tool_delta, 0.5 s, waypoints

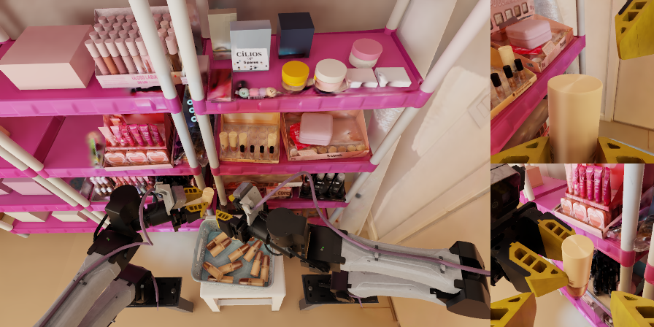R -57 577 252, -80 20 56, 59 13 80, 45. L -126 613 287, 92 13 37, 36 6 -93, 26. Camera 742, -2 84 55, 100 2 0

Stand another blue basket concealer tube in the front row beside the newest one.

R503503535501503503501 L499501500500500500487
